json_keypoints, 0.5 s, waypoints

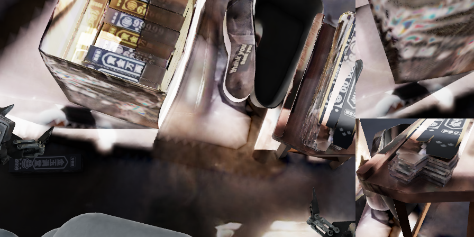R 297 -331 382, 92 25 -28, 26 -97 -1, 101. L 297 335 377, 78 -22 -59, -26 -97 1, 101. Camera 95 -34 1465, 24 6 -97, 23 -97 0
{"right": {"points": [185.8, -361.0, 415.8, 280.8, -272.0, 382.3, 312.6, -389.1, 381.0]}, "left": {"points": [204.2, 361.4, 447.7, 281.6, 276.8, 377.3, 313.1, 394.0, 375.8]}}

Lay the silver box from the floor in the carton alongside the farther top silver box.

{"left": {"points": [209.2, 377.5, 421.6, 264.4, 292.2, 333.9, 313.8, 401.6, 341.1]}}
